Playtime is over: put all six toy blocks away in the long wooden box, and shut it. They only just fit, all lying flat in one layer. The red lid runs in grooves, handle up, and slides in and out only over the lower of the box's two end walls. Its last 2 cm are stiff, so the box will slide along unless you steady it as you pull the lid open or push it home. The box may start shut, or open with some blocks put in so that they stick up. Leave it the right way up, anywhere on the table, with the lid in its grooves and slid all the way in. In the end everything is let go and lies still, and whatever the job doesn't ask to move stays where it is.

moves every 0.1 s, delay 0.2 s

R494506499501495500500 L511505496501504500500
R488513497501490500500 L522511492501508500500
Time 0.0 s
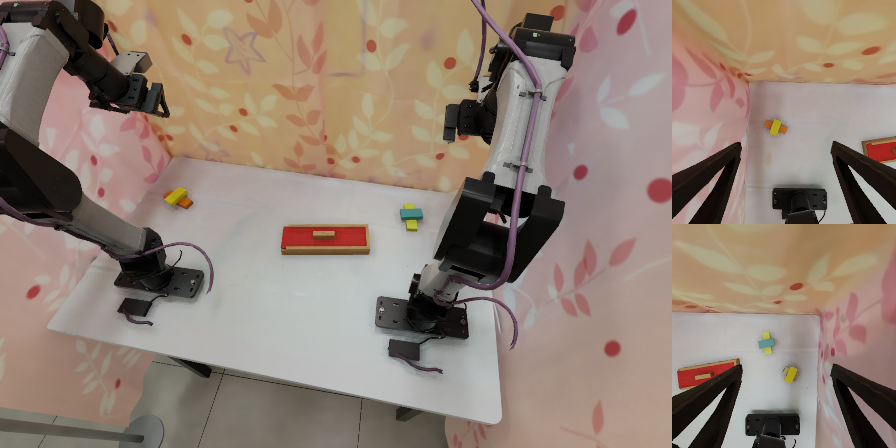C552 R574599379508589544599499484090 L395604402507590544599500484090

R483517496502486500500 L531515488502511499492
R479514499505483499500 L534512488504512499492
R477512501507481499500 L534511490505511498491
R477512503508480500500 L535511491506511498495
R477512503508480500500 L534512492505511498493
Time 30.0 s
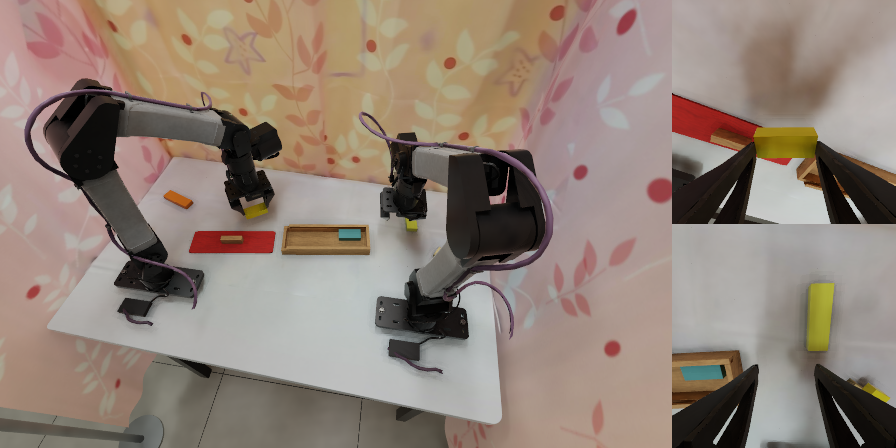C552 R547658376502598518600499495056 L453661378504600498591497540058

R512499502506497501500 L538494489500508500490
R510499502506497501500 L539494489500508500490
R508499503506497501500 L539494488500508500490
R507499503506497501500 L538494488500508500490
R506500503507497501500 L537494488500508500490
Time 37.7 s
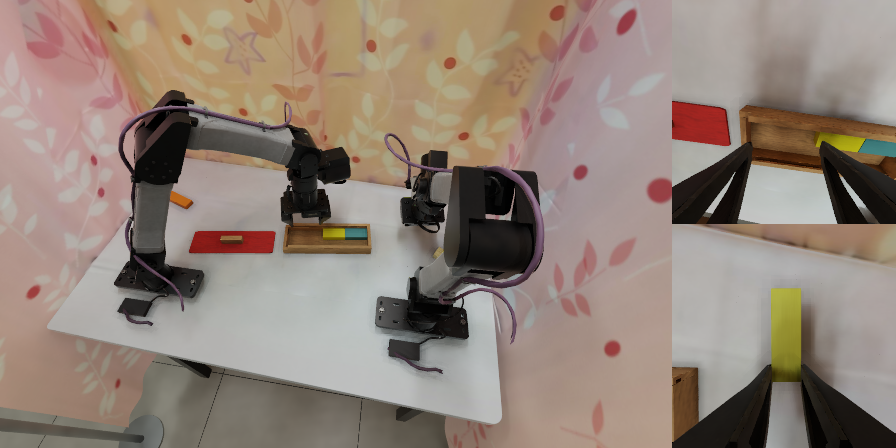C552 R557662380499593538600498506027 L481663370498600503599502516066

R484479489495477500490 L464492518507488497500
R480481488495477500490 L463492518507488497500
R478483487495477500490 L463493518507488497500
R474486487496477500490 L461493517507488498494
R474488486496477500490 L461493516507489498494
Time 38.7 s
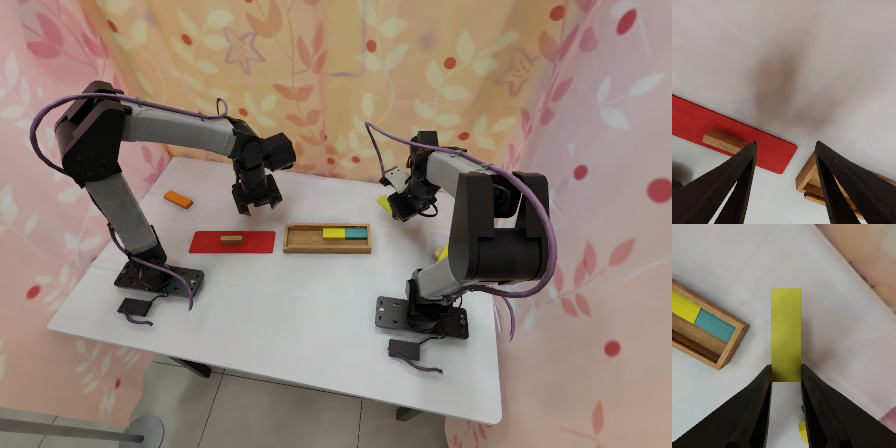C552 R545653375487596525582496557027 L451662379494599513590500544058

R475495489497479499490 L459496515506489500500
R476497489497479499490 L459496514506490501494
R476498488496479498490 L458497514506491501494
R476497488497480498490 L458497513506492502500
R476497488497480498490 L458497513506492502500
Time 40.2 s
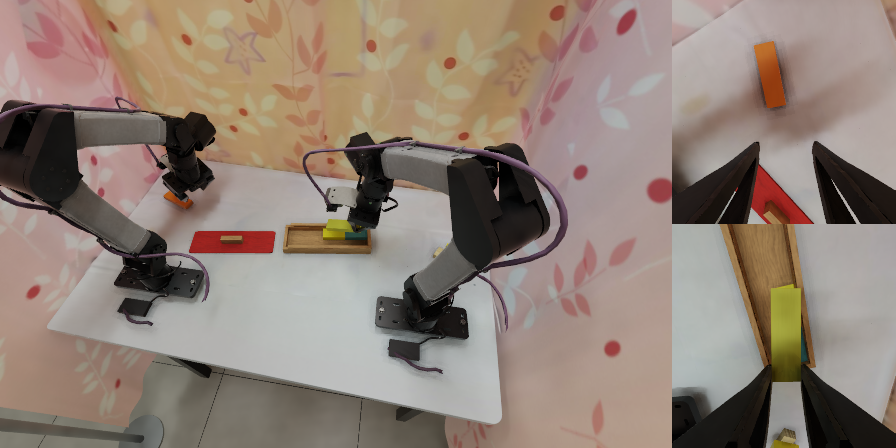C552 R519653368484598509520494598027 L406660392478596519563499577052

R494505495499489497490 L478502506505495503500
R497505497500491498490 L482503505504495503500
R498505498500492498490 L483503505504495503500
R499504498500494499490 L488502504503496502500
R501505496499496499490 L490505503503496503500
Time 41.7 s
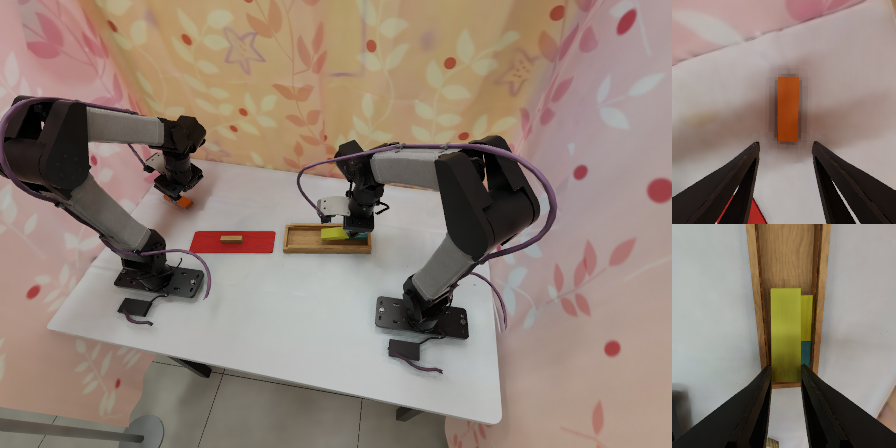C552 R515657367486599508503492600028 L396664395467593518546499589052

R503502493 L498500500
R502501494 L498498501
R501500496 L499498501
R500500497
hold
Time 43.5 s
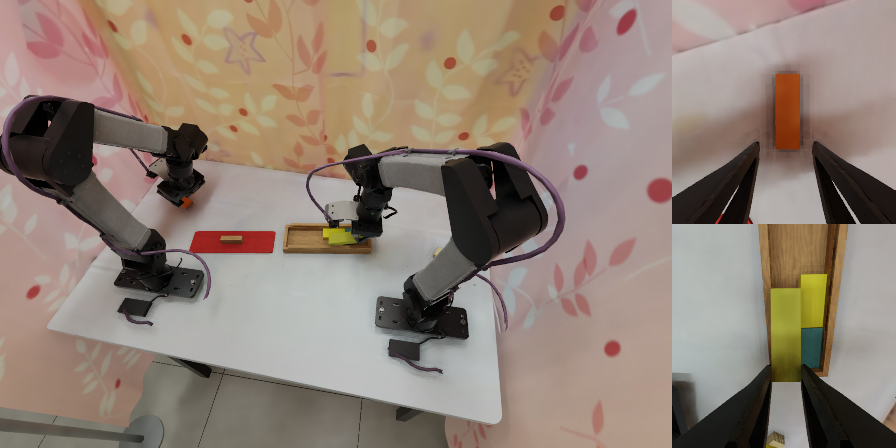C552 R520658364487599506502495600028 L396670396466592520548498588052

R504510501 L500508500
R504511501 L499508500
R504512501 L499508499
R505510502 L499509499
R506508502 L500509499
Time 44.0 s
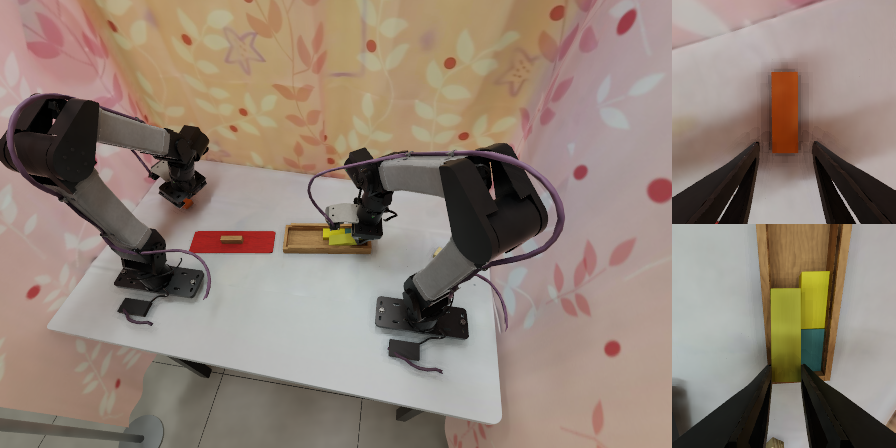C552 R520661364487599507502493600028 L396672396466592521548498588052

R505505502 L500508499
R504504502 L500506499
R503504501 L500505499
R503504501 L499505499
R503504501 L499505499
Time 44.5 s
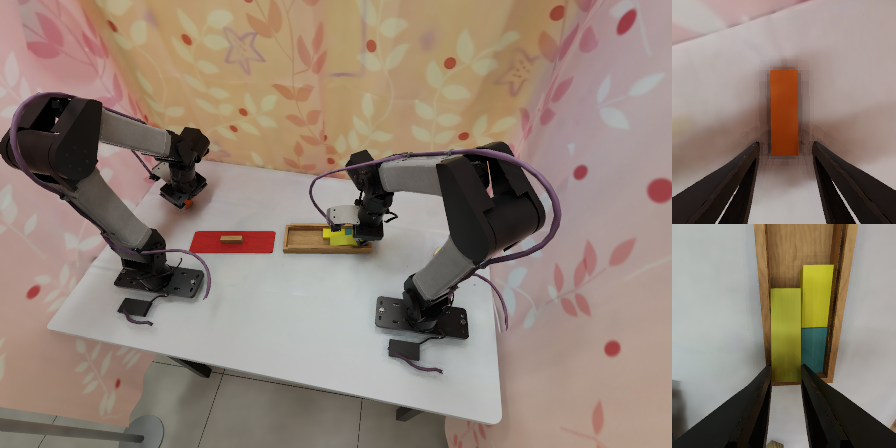C552 R521662364487599506502494600028 L396673396466592521548498587052

R503503501 L500504499
R502502501 L500502499
hold
hold
hold
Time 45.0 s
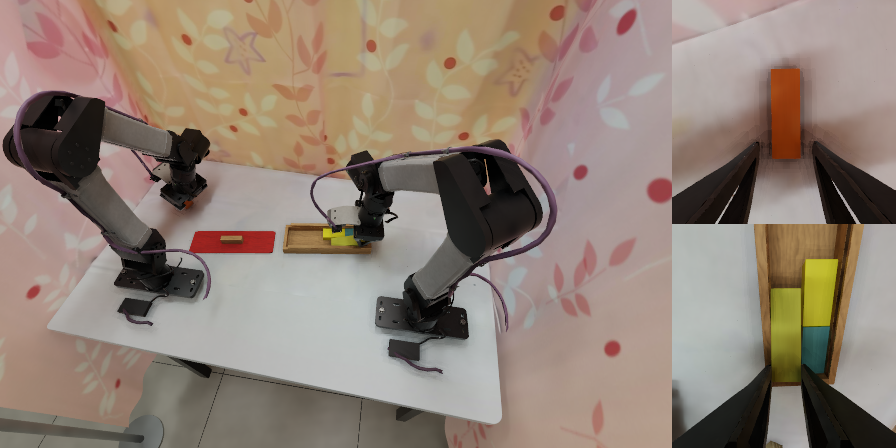C552 R521663364488599505501495600028 L395674396466592520549499587052

hold
hold
hold
hold
R501500500500500500515 L500500500500500500465
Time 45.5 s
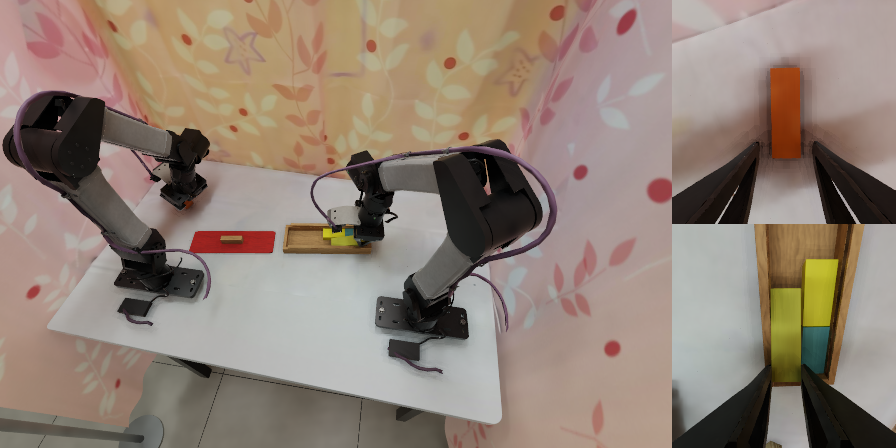C552 R521663364488599505501495600028 L395674396467592520549499587052

R501500501500500500515 L500500500500500500465
R500494500500500500512 L500500500500500500482
R500488500 L500500500500500500490
R502483500500501500500 L500500500500500500490
R503477502501502500500 L500500500500500500490
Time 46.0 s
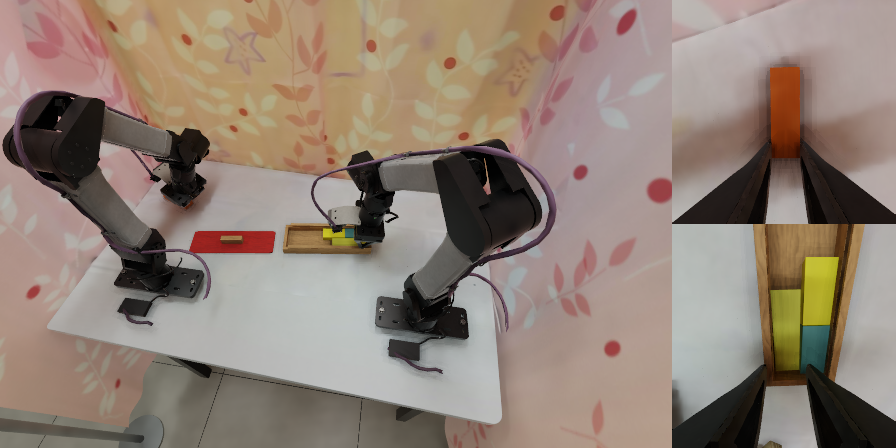C552 R522663364488599504501496600039 L396674396467592520549499587028

R509478502502503500507 L500489500500503500490
R513480500502504500507 L501478500500506500490
R517485497501505499508 L504468501500514499490
R518487496501504499505 L506462502501520498490
R519489496501504499506 L511464500500524498490
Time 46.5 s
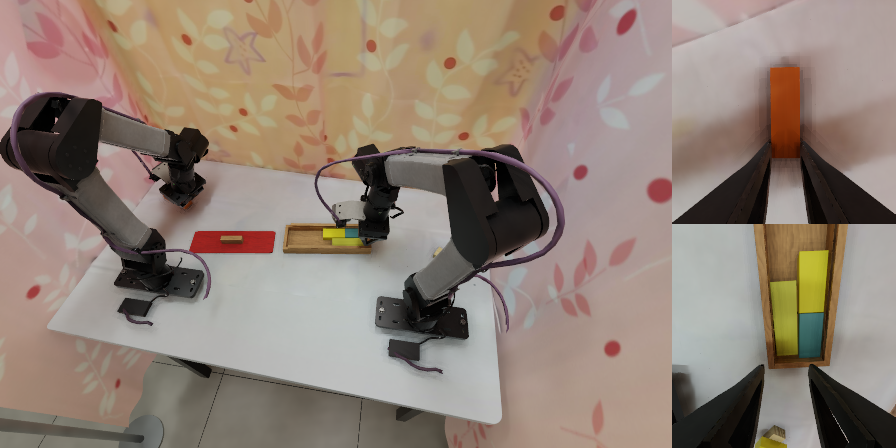C552 R526658364489599505506496600046 L396671395468593521553499585028

R519491495500504499505 L515469496498526499490
R520494494500504499507 L522475494497528499490
R520496492499503499505 L527479493498529499490
R520496492499503499506 L532483492498529499490
R519496492500503499505 L532486492499529499490
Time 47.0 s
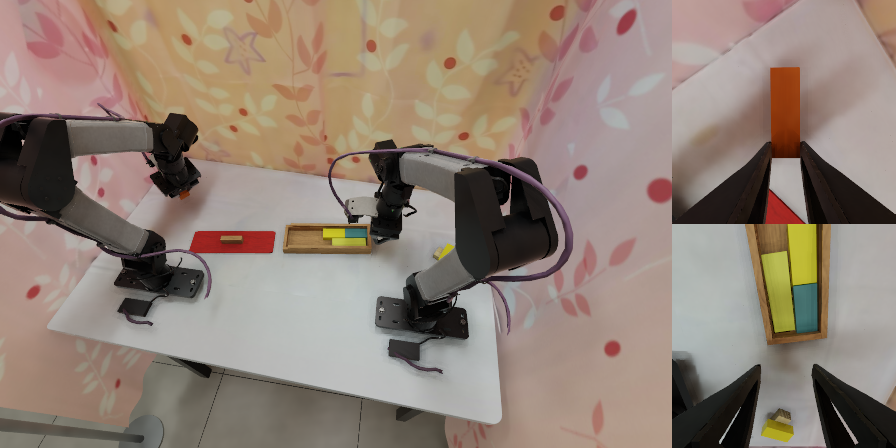C552 R533656364490599506512496599052 L398661393476593527573499569028

R519496493500503498507 L532490492499528499490
R519496492500503498505 L532492492499528498490
R520496492499503498506 L533495490499528498490
R520497492499503499505 L533497489499527499490
R520497492499503499507 L533498488499527499490
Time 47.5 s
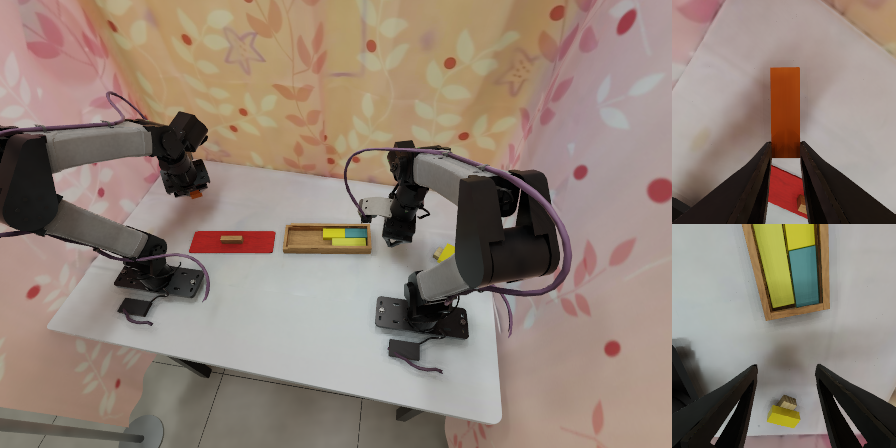C552 R541655363492600506519496598059 L409657390488594531592499539028

R519497492499503499505 L533498489499527499490
R518497492500502498506 L532497489499527499490
R518497492500502498505 L533497489499527498490
R518497491499502498506 L533496489499527498490
R519496492499503499505 L533496489499527498490
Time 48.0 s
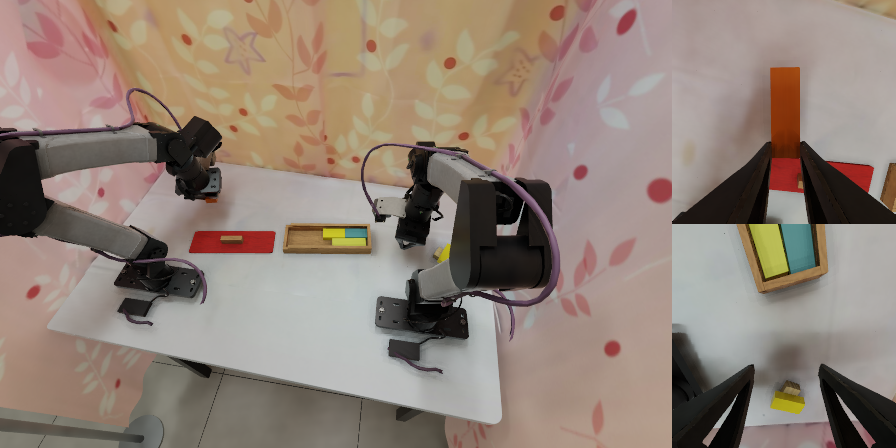C552 R550655361494600505526496596067 L420657385500596529600499502028

R519496492499503499506 L534495490499528498490
R519496492499503499505 L536494491500528498490
R518495493500502499507 L537493492500528498490
R518495494500502498505 L538492493500528498490
R518495494500502498506 L538491494501527497490
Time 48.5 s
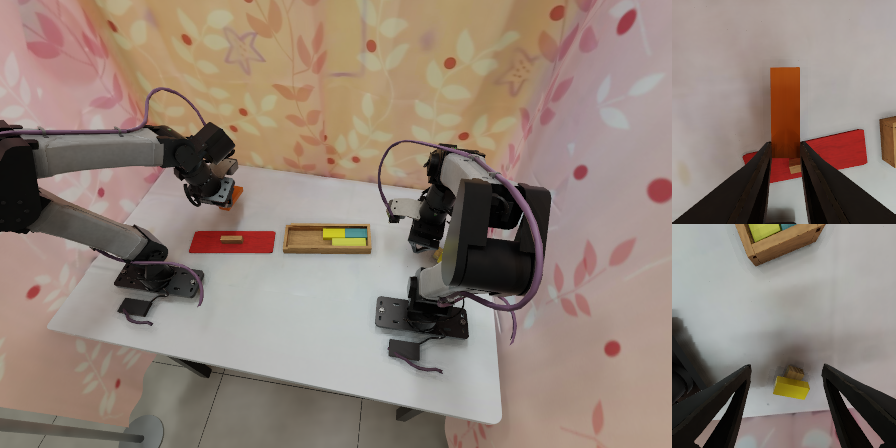C552 R557654359496600504533498594072 L429658380508597524596499472028

R518494495500502498505 L539492494501527497490
R518494495500502498505 L539491493501528497490
R519494496500502498500 L540491493501528497490
R518494498500502498500 L541491493501528497490
R518494499500503499500 L541491493501528496490
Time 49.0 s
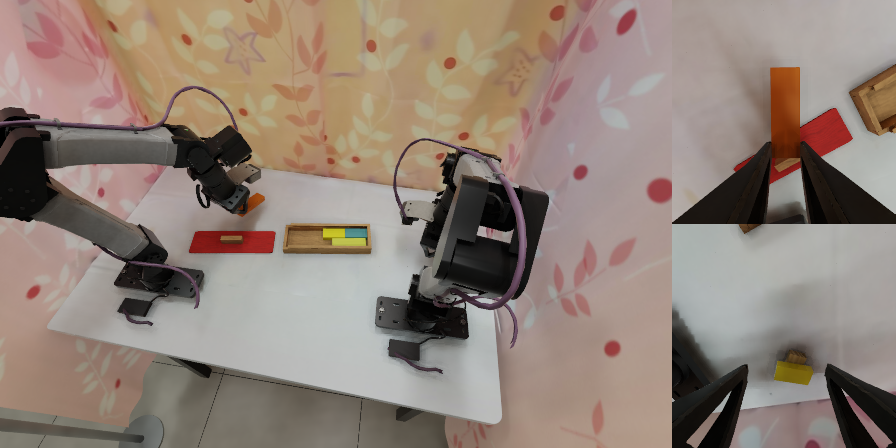C552 R565654357497600503538498592078 L439658377513598517582499442028

R516495499500503499500 L541491492500528496490
R515496498500503499500 L540491492500528496490
R513496499500502498500 L541491491501529497490
R512497500500503498500 L540492489500529497490
R511497501500503498500 L539493488500529498490
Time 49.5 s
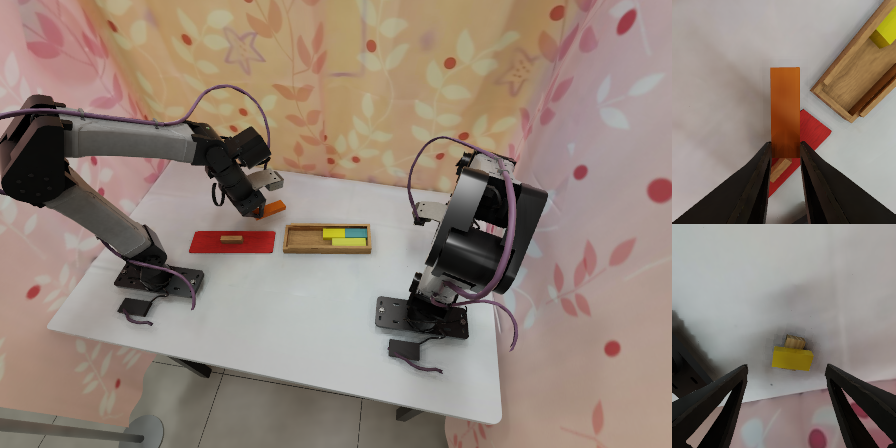C552 R572655355498600502545499590078 L451657375517598509555498417028

R511498502500504498500 L537494487500528498490
R510498503501504497500 L536496487500528498490
R509498504501504497500 L533497487499527498490
R507497504501503498500 L527497490499521498490
R506499503501504498500 L523499491499520498490
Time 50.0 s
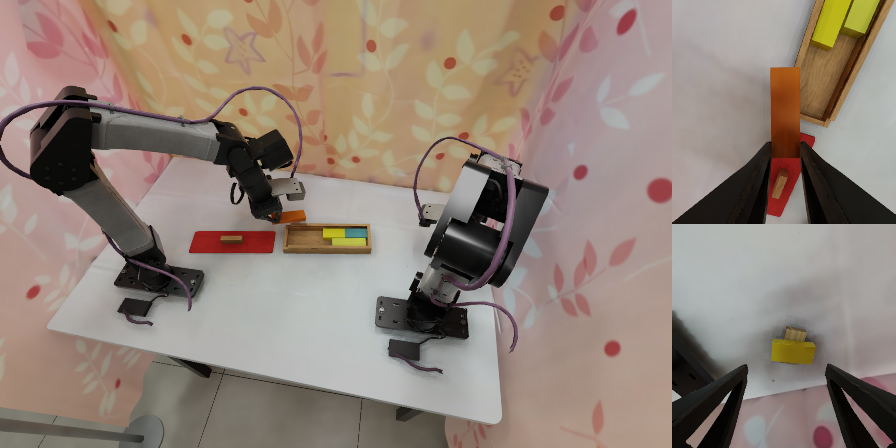C552 R575656355500600500548500588078 L463658373517599502525498403028

R505499503501505498500 L519501491499520498490
R504499503501505498500 L518502491499519498490
R503500502501505498500 L515503492499515497490
R502501501500505499500 L514502494500510496490
R501501501500506499500 L513502496500507496490
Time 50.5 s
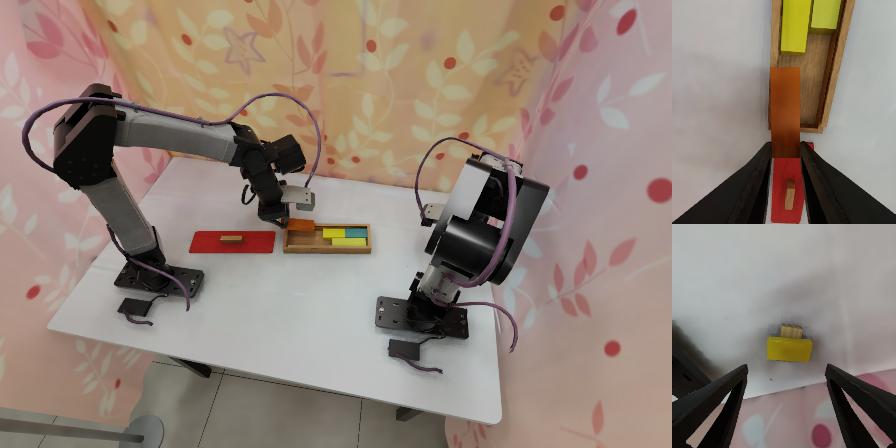C552 R576656355501600500550500587079 L467660372515599497506497400028

R500501500499505499500 L512501496500504496490
R500502500499506499500 L510503498499503496490
R499503499499506499500 L510503500499503496490
R499502499499505499500 L509502499499503497490
R499501499500504500500 L508502498499502497490
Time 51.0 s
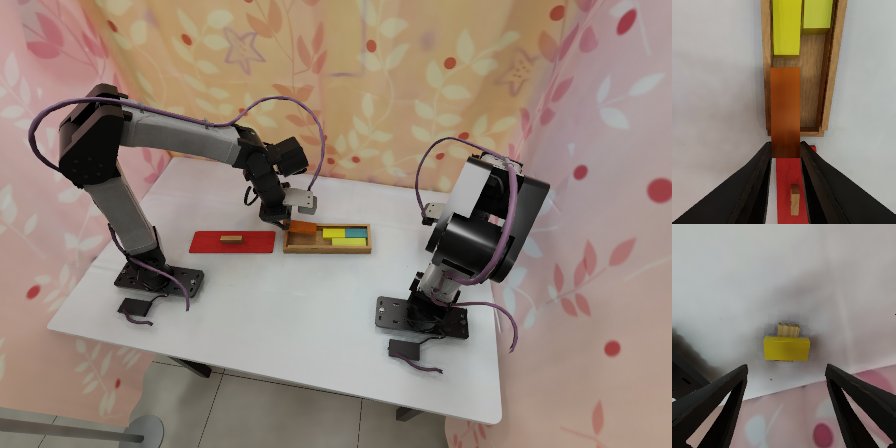C552 R577657355502600500555499584079 L468662372515599497500497400028

L508500497499502497490
L508499497499501497490
R498500500 L507499497499501497490
L507499497499501497490
L506499497499501497490
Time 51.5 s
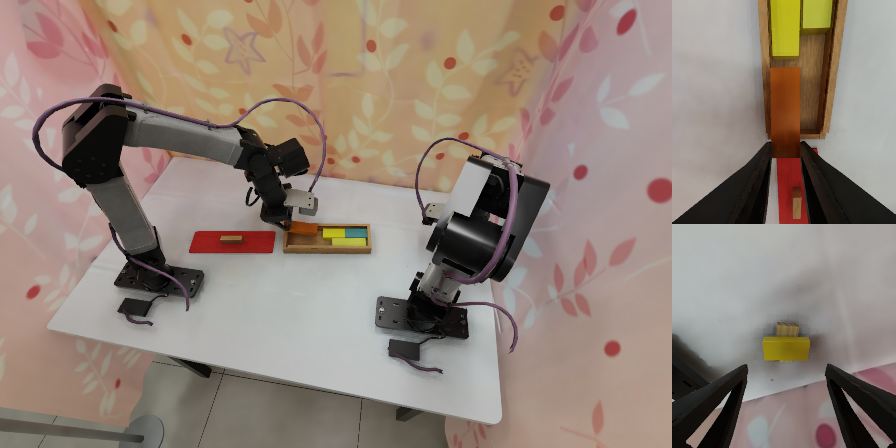C552 R577657355502600499556499583079 L469663372515599497499497400028

L505499498
L503499499
hold
hold
hold
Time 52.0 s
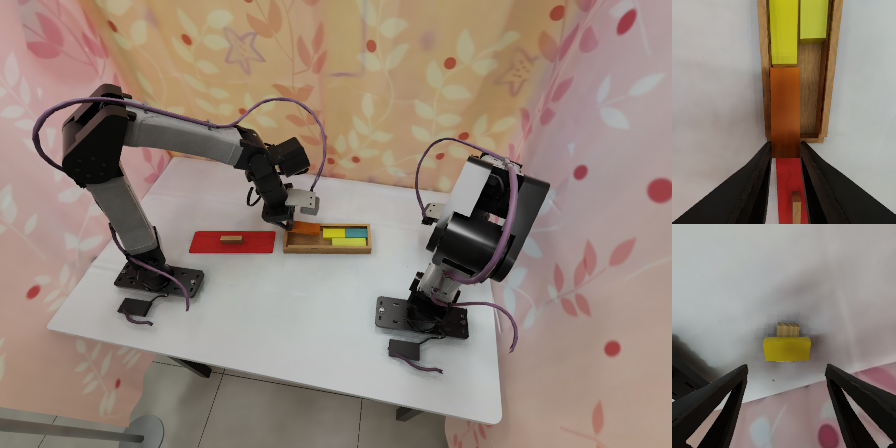C552 R577657355502600499558499582079 L470662372518598496499496400028

hold
R500504500 L502501498
R501509500 L503501496501501501490
R502512500 L504506497
R503513502 L503511500
R503509503 L502509503
R503508504 L500510503
R503507503 L500510503
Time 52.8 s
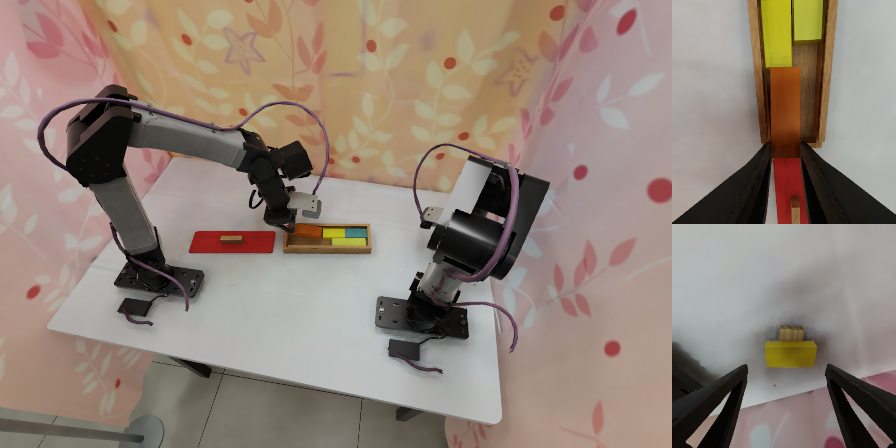C552 R576661354502600498558500582079 L471665371517598495497496400028

R503507502 L499509503
R502507502 L500507504
R502507502 L500503504
R502507502 L502502504
R502507501 L503501504
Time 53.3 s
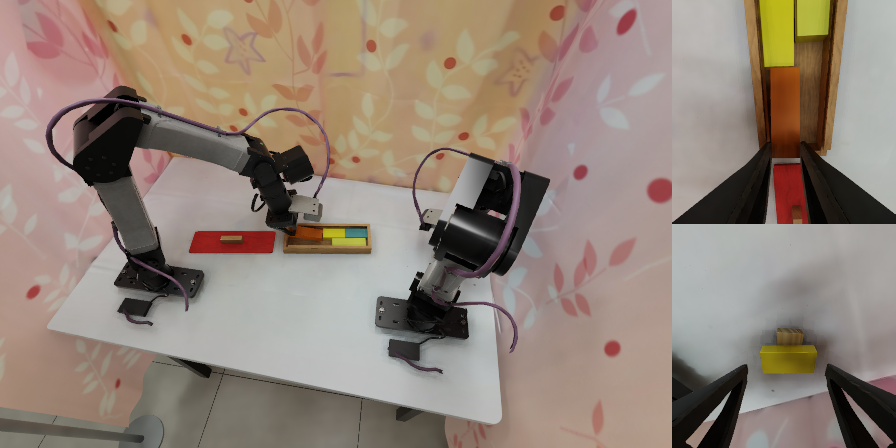C552 R576663355502600499558499582079 L472667371517598495497496400028

R502507502 L504500505
R502506501 L506499506
R502505501 L505499506
R502503501 L504499505
R502502501 L503499505
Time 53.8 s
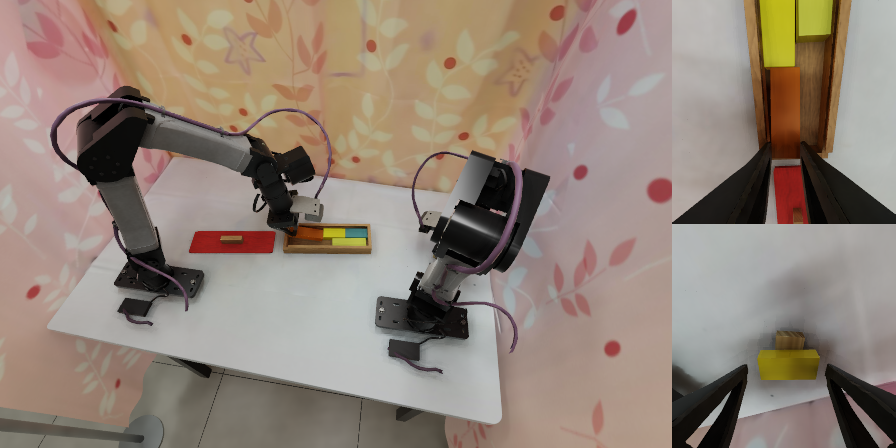C552 R576665355502600499558499582079 L472668372517598495497495400028

R501502500 L503499504
R501502500 L503499504
L503499504
L502499503
L501499503
